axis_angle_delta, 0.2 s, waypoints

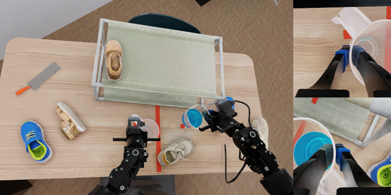R 300 -157 138, 57 31 -76, 36 -93 -10, 5. L 242 103 70, 52 -9 -85, -2 -100 9, 5. Camera 155 199 864, 27 -17 -95, -2 -99 17

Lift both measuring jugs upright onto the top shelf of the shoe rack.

right position: 0.0 0.0 0.0; rotation: 0.58 -0.06 -0.81 0.5; gripper: 0.0
left position: 0.0 -0.2 3.0; rotation: 0.54 -0.71 -0.45 0.2; gripper: 0.0
